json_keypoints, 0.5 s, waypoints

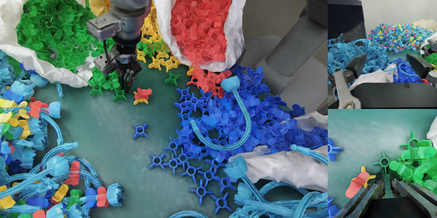R 676 -190 14, 26 4 -96, 14 -99 0, 13. L 418 339 387, 93 -26 -26, -26 -96 2, 88. Camera 801 144 541, -28 -35 -89, -76 65 -2
{"right": {"points": [644.6, -194.3, 129.1, 673.9, -173.2, 13.5, 678.7, -206.3, 13.5]}, "left": {"points": [306.7, 369.8, 418.2, 404.3, 286.5, 388.6, 432.6, 390.9, 386.0]}}

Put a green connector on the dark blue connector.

{"right": {"points": [645.5, -194.1, 130.6, 676.3, -179.5, 15.1, 679.1, -199.3, 15.1]}}
